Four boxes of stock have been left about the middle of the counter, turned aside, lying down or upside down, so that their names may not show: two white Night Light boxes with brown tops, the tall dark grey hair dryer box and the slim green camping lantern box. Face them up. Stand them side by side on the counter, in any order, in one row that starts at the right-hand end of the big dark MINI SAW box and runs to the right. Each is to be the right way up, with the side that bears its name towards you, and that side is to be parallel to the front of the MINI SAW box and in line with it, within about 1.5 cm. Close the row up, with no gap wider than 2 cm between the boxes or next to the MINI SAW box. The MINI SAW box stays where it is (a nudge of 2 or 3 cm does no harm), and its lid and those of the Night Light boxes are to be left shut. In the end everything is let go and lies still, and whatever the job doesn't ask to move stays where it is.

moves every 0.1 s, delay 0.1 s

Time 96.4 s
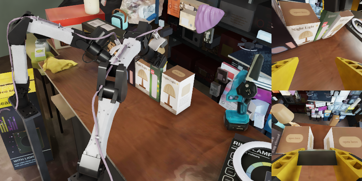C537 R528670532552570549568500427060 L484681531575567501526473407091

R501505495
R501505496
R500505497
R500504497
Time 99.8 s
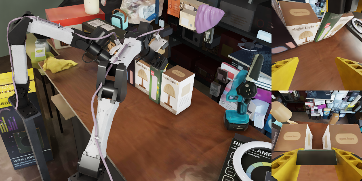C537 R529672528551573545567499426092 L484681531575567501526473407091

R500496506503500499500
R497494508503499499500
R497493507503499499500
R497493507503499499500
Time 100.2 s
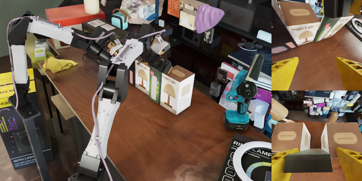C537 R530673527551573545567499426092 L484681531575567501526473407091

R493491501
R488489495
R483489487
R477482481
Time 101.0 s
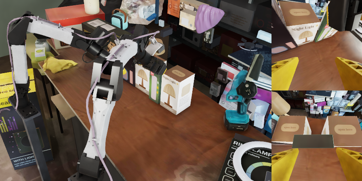C537 R521672521551574545568498427092 L484681531575567501526473407091

R482474477504502500500
R485476480504502500500
R486481480503502500500
R486483481503502500500
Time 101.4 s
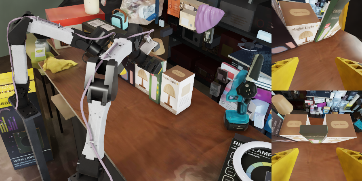C537 R517668516551573545568498427092 L484681531575567501526473407091

R487483483503501500500
R490482485503501500500
R491483486503501499500
R491485486503502499500
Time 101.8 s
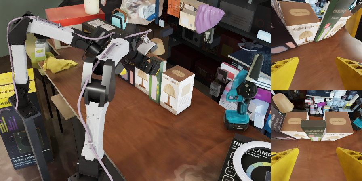C537 R514667513551573546568498427092 L484681531575567501526473407091

R490486485503501500500
R491485486503501500500
R493484488503501500500
R495485491504501500500
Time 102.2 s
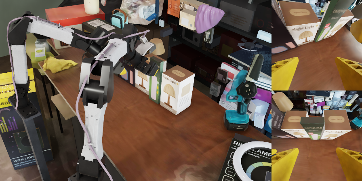C537 R513666511551573545568498427092 L484681531575567501526473407091

R495487492503501500500
R495488492503501500500
R495488492503501500500
R496488492503501500500
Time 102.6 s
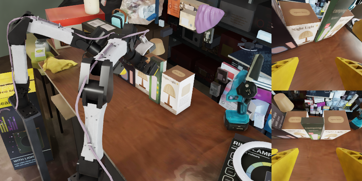C537 R512666511551573545568498427092 L484681531575567501526473407091

R497488494503501500500
R498493497
R499499498
R499504499
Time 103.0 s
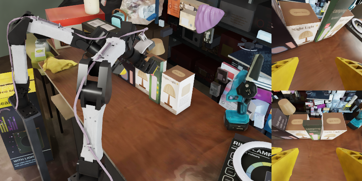C537 R511662509552571548567501426092 L484681531575567501526473407091

R500503500
hold
hold
hold
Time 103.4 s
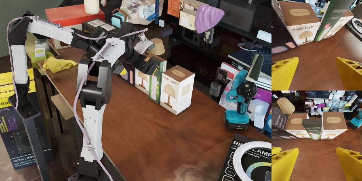C537 R511663509551572547567500426092 L484681531575567501526473407091

hold
hold
hold
hold
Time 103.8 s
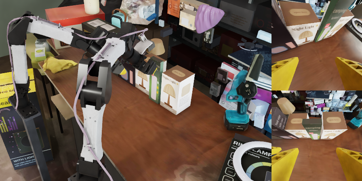C537 R511663509551572547567500426092 L484681531575567501526473408091

hold
hold
hold
hold
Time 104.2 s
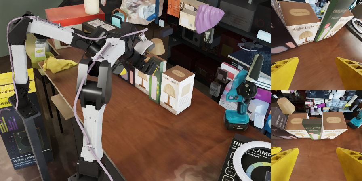C537 R511663509551572547567500426092 L484681531575567501526473408091

hold
hold
hold
hold
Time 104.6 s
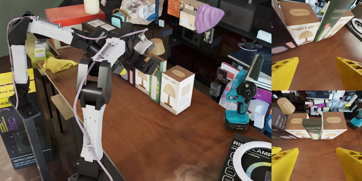C537 R511663509551572547567500426092 L484681531575567501526473408091

done
